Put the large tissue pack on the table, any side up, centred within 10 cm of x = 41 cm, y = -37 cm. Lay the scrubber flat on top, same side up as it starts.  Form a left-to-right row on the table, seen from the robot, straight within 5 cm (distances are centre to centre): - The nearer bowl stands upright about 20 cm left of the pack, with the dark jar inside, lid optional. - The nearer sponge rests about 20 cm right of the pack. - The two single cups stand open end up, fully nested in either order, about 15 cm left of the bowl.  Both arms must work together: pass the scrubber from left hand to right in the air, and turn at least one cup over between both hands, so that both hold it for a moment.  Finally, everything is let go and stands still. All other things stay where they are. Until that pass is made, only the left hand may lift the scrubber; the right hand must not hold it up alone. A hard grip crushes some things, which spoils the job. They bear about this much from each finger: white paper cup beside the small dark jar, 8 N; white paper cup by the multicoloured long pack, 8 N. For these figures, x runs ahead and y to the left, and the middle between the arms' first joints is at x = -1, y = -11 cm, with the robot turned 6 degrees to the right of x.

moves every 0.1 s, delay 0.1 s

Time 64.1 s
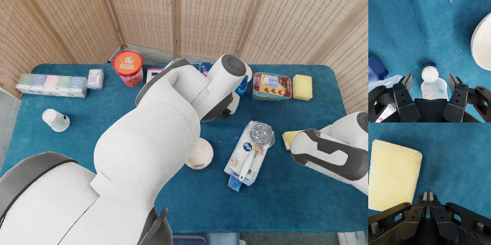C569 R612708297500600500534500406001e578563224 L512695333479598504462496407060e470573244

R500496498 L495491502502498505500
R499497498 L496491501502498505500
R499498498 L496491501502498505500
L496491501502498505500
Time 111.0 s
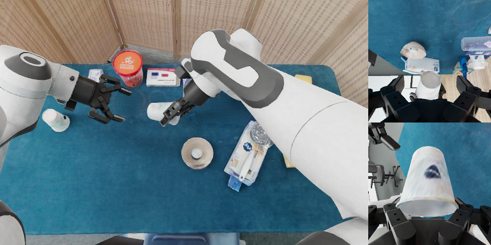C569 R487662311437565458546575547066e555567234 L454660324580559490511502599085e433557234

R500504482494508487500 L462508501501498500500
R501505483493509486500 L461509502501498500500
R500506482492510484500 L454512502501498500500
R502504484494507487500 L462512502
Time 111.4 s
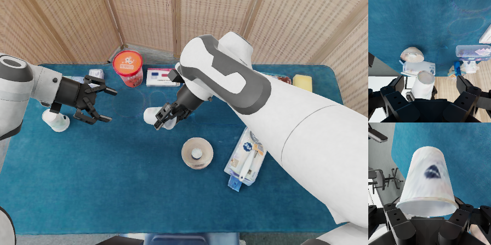C569 R483664308439567457556574537066e553567233 L443660324580559495506501600085e430557234

R501504483494507487500 L459513503501499500500
R501505483494508486500 L457515504500499500500
R500506482492509484500 L452516504500498501500
R502504484495507487500 L461515503
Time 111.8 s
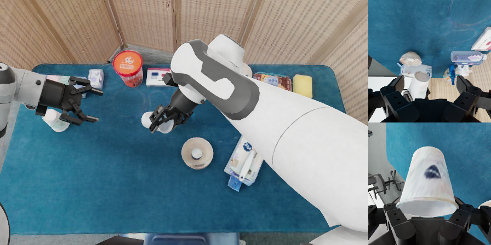C569 R481666305443569456565571527066e551567233 L432661325580560499501501600085e428558236

R501504484494507487500 L459515503500499500500
R501505484494508486500 L457515504500499500500
R500506483492510485500 L451515504501499501500
R502505485495508488500 L461514503
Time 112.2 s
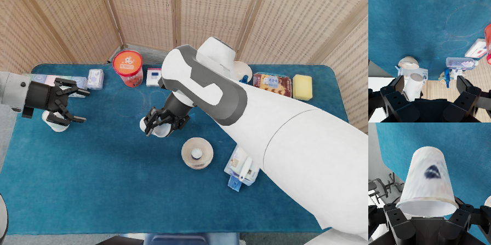C569 R478667302446571454573566516066e549567232 L421663325579561503496502600085e425559238

R501506485495508487500 L459515503500500500500
R501507485494508486500 L457515503500499500500
R500509484492509485500 L451516504500498500500
R502507487495507488500 L461515503
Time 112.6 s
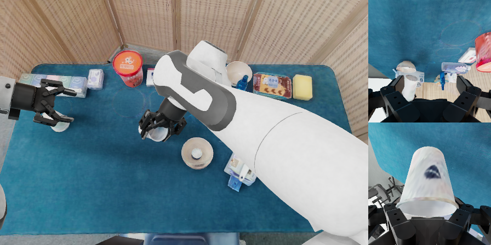C569 R475669300449572453580560505066e547567232 L410665326578562506491502600085e422562241

R502509488494507488500 L459515503501499500500
R502512488493508487500 L457515503501499500500
R501514488492509485500 L452515504501498500500
R502513490494507488500 L461514504
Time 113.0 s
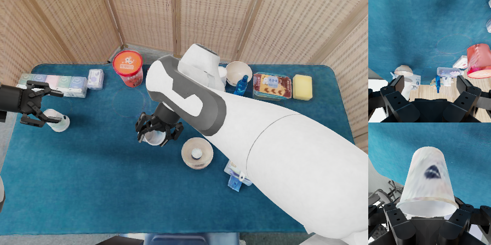C569 R473671297452573451585552495066e546567232 L399666326577563509487502599085e419564244

R501515491494507488500 L459515504501499500500
R502516493493508487500 L457515505501498500500
R502518493492509486500 L452516506501497500500
R502515496494507488500 L462514505
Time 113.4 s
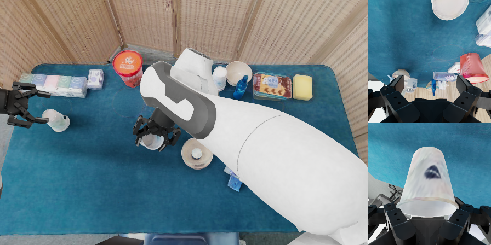C569 R471673294455573449588545486066e544568233 L389668326576564511483502599085e415567246

R502516497494507488500 L460517506502498498500
R502517499493508487500 L459521507502497498500
R502518500492509486500 L455524509503496498500
R502520500491509485500 L462535509503497498500
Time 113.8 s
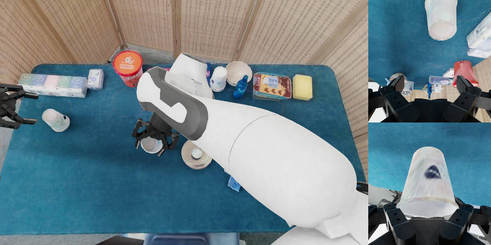C569 R471678292458573446591533474066e542570234 L376671326574566515478503598085e410572250

R503520500491509486500 L472542509503499498500
R503518500491508487500 L483545509503500498500
R504515501492506489500 L490542510503501498500
R505515501492507488500 L494536511503501498500
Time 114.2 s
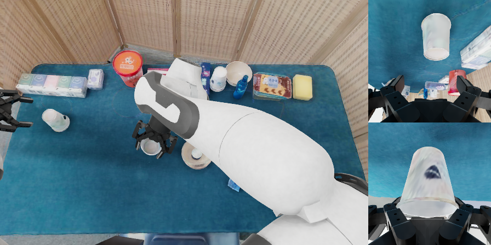C569 R470684292460572444591521463066e540573237 L369679326574566516476503597085e406578254

R506514502491507487500 L495530510504501498500
R506514501492507487500 L495525510504500499500
R506512501493505489500 L495521509504500499500
R505511501495504491500 L494517508504499499500
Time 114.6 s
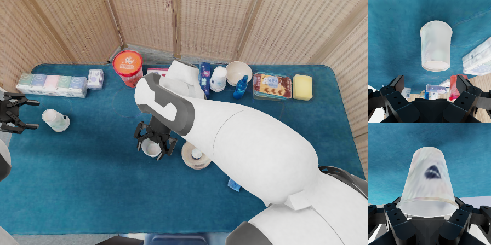C569 R470688292462571441589510455066e539577240 L370686327574565515477504597085e405582257

R505510501496502493500 L493514507505499499500
R505509501497501494500 L493512507505499499500
R506509501497501494500 L493511507505499499500
R506506501498501495500 L493511507504499499500
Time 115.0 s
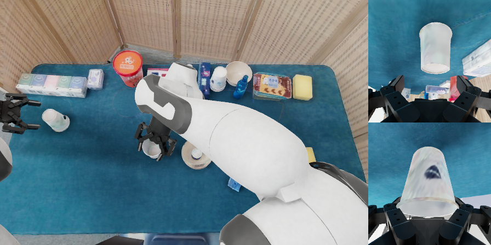C569 R470691292463570439588505452066e538579242 L370687327574565515477504597085e404583257

R506503500499500495500 L494511507504499499500
R506501500499500496500 L494511507504499499500
R505499500500499496500 L494511507504499499500
R505499500500499496500 L494511507504499499500
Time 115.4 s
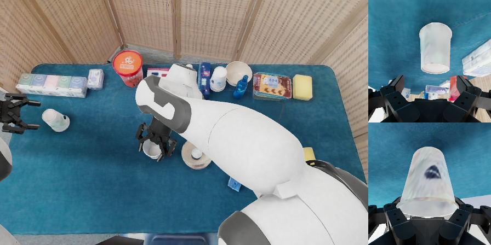C569 R470693292463570439587503451066e537580243 L370687327574565515477504597085e404583257

R505499500500499496500 L494511507504499499500
R506499500500499496500 L494511505504500499500
R506499500500500496500 L495509503
R505499500499500497500 L497505502
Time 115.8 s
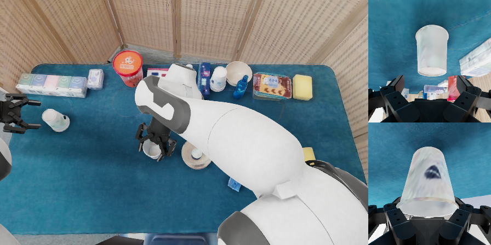C569 R470693292464570439587503452066e537580243 L369689329575564517476502597085e403584257

R505499500 L499501502
R505499500 L500498502
R504499500 L501497502
R504499500 L501498500
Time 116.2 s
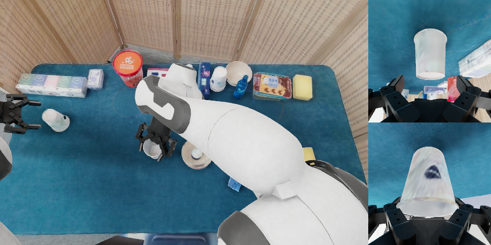C569 R470693292464570438587502451066e537580243 L368690329575564518477501597085e402585258

R503499500
hold
hold
hold
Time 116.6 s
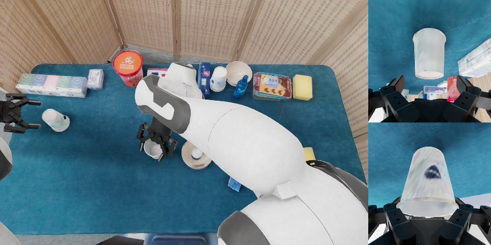C569 R471693292466571438588500452066e537580243 L368690330575564518477500597085e402585258

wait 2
R500505500 L506504500
R499510499 L511508501
R499516499 L522517504
R498521499 L530526506
R498519500 L527525505
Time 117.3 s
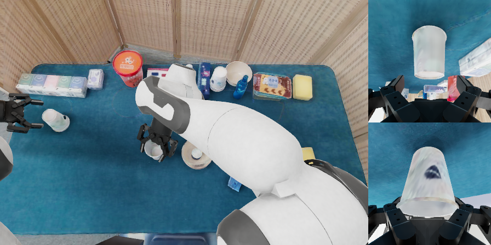C569 R471694291466570437588499452066e537581243 L371691330576563518477500597085e403586258

R497516501 L526525504
R497512502 L523522503
R497507503 L517517502
R497505503503499501500 L512512501
